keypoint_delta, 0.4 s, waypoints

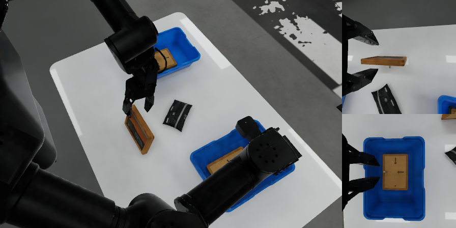R 250 802 237, -5 100 7, 88 1 48, 31. L -129 770 444, -18 96 -21, 83 26 50, 65. Camera 934, -1 87 50, 100 1 0

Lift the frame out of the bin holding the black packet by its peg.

R500514501496499498504499503 L500500500
